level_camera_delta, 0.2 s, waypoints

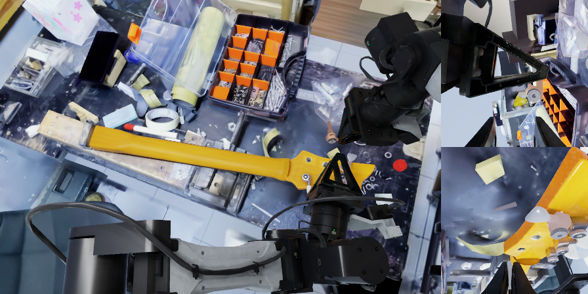R 183 574 226, -32 94 -11, 1 -11 -99, 5. L 152 541 163, 27 13 95, -16 98 -9, 29. Camera 721, -9 93 35, 100 10 0

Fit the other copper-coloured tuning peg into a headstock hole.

R502484498502506502495 L504506505500497499501
